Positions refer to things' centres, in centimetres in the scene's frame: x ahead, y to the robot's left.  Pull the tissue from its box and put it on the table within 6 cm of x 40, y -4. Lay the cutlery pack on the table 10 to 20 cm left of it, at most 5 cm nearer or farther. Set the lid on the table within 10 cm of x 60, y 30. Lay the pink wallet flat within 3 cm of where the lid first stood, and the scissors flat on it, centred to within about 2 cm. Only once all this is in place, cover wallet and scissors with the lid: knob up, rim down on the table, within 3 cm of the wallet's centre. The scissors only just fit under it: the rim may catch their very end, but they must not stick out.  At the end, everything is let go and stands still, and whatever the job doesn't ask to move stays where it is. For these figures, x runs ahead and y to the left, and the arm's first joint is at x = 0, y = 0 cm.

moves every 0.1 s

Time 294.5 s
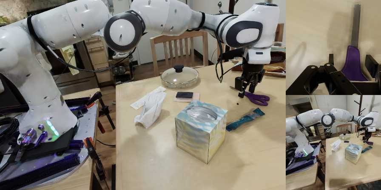C532 R593618408497600500590502543058e477531393

R510502498499503497500
R510500498499503497500
R510499499499503497500
R510498498500503497500
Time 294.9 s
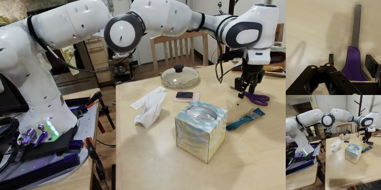C532 R593618408498600500590502543058e477532392

R510499498500503497500
R509499498500502498500
R506500499
R503501500
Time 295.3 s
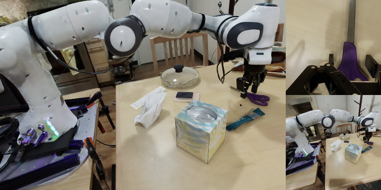C532 R595618407500600500591500541058e477534392

hold
hold
hold
hold
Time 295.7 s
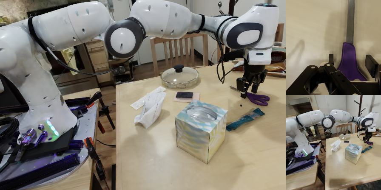C532 R596618407501600500591499541058e477535391

hold
R499500500500500500460
R499500500500500500460
R499500500500500500460
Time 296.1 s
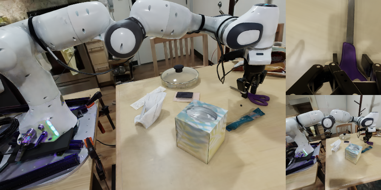C532 R596618407501600500591499541041e477535391

R499500500500500500460
R499500500500500500463
R499500500500500500465
R499500500500500500466
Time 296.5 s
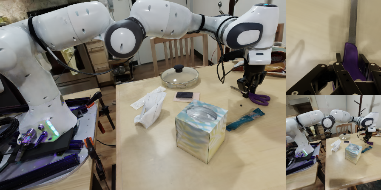C532 R596618407501600500591499541035e477534392

R499500500500500500466
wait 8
R497490500
R496483501500499501490
R495481501e502446513
R490479501500496500490e500428517
R483478501500494501490
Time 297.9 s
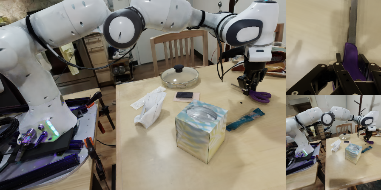C532 R596615408502600500591498542035e477525394

R467481503500489502490
R455484503500487502490
R443489504500484503490
R427501501499484506490
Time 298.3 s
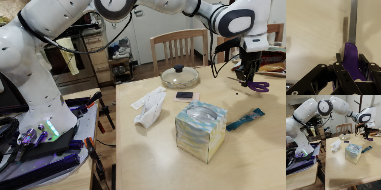C532 R593606413508600501584493553035e475506399

R430514494499489508490
R427520492499488508490
R447513492499490504490
R453499499500487501490
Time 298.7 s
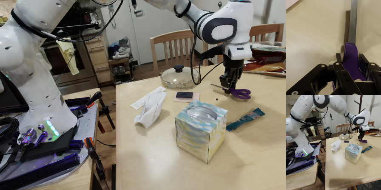C532 R576613412501600499579500561035e470492402

R454490505501485500490
R450487509501483500490
R459487507500486500490
R459488506500485499490
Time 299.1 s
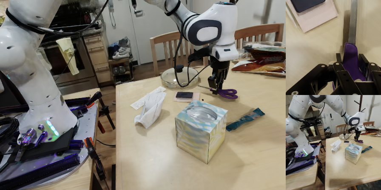C532 R563612414500600500571501571035e465482403

R458489506500484499490
R454490506500482499490
R464490504500486499490
R463489505501485498490
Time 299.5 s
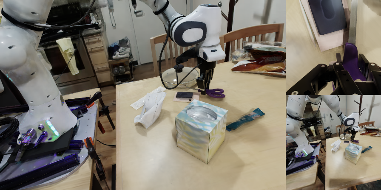C532 R550612417499600499560501580035e459475403

R462488505501484498490
R461489505501484498490
R470489504500487498490
R475491503500488498490
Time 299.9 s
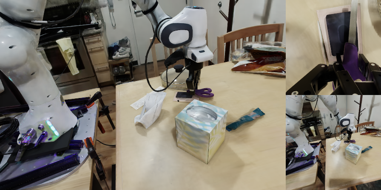C532 R539612419499600500550501587035e454468402

R481492503500489498490
R485494503500490498490
R490497502500492498490
R494499502501493498490
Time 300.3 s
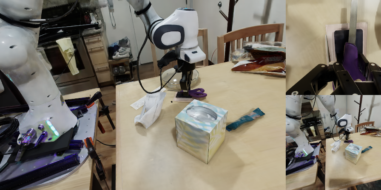C532 R532613420499600499543501590035e452466402

R498500501501494498490
R502499501501495498490
R506499500501496498490
R508500500501497498490
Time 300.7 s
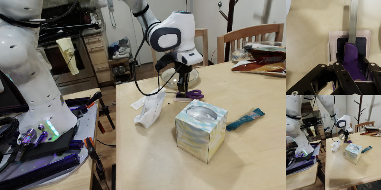C532 R529614420499600499540501591035e452466402

R509502500501497498490
R510504501501498498490
R511503501501498498490
R512502501501498498490
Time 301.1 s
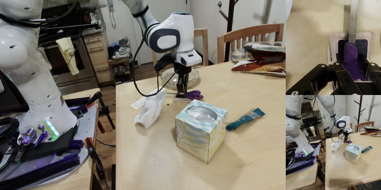C532 R528615420499600499540501592035e452466402

R513501500501498498490
R513500500501498498490
R513500500501498498490
R512500500
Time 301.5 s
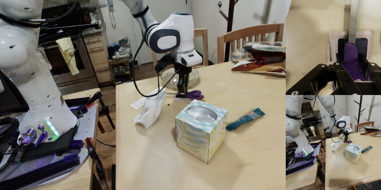C532 R529615420500600500539500592035e452466402

R510501501
R508501501
R504501502
R502501501
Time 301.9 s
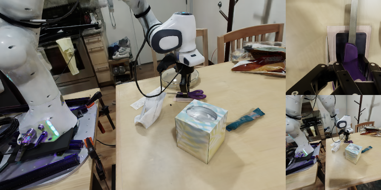C532 R532615420501600500538499592034e453467402

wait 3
R498499500
R498499500
R498499500
R498499500
R498499500
R498499500
R498499500
R498499500
R498499500
R498499500
R498499500
R498499500
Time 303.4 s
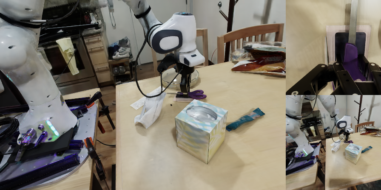C532 R532616420501600500538499592034e453467402

R498499500500500500527
R498499500500500500527
R498499500500500500527
R498499499500500500519
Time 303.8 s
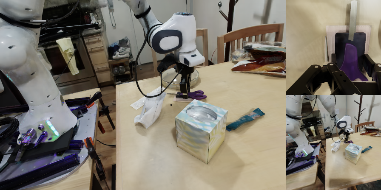C532 R532616420501600500538499592055e453467402

R499499499500500500511
hold
hold
hold
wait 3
